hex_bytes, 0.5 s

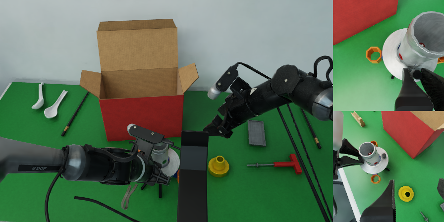R 122 540 514, -52 79 33, 54 0 84, 72. L -38 646 443, 27 81 52, 89 0 -46, 23. Camera 752, 0 70 71, 100 0 0

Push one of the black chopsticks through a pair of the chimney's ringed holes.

80080080080080080045381E6935FF8827F17B2C6C
